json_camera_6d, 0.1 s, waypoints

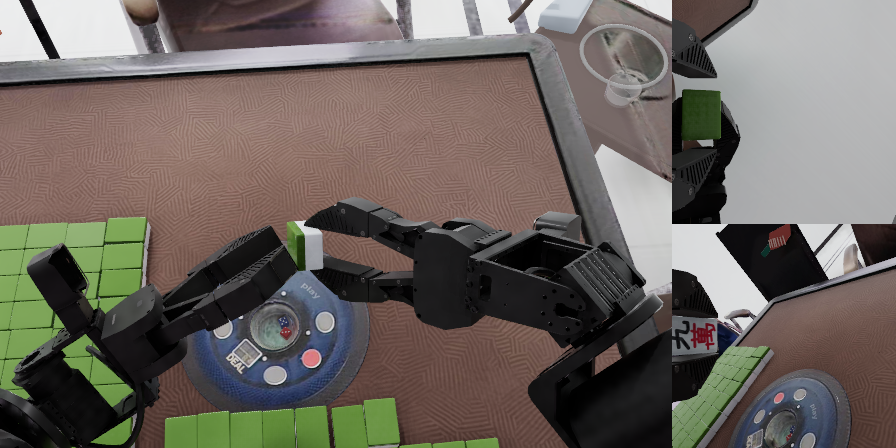R -13 18 622, -78 -15 60, 2 96 26, 35. L -54 23 612, 84 -53 9, 26 25 -93, 67. Camera 752, 0 -49 -87
{"right": {"position": [-0.013, 0.018, 0.622], "rotation": [0.623, -0.217, 0.752, 0.016, 0.964, 0.265], "gripper": 0.035}, "left": {"position": [-0.054, 0.023, 0.612], "rotation": [-0.470, -0.812, -0.347, 0.259, 0.249, -0.933], "gripper": 0.067}}

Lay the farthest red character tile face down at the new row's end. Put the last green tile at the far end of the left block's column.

{"right": {"position": [-0.014, 0.019, 0.623], "rotation": [0.624, -0.216, 0.751, 0.016, 0.965, 0.263], "gripper": 0.000}, "left": {"position": [-0.044, 0.022, 0.615], "rotation": [-0.469, -0.815, -0.340, 0.255, 0.243, -0.936], "gripper": 0.050}}
